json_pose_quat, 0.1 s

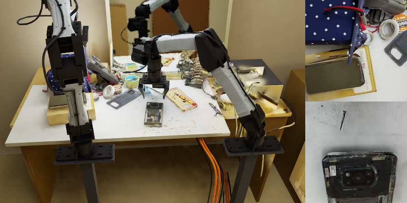R 290 39 59, 1 0 -100, -14 -99 0, 84. L 274 353 321, 47 -1 -88, 0 -100 1, 98. Camera -772 121 788, 81 -6 -58, -7 -100 0
{"right": {"position": [0.290, 0.039, 0.059], "rotation": [0.002, -0.998, 0.069, -0.004], "gripper": 0.084}, "left": {"position": [0.274, 0.353, 0.321], "rotation": [0.003, 0.970, 0.000, 0.241], "gripper": 0.098}}

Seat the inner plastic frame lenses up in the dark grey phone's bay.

{"right": {"position": [0.279, 0.036, 0.030], "rotation": [-0.009, -0.998, 0.064, 0.010], "gripper": 0.083}}
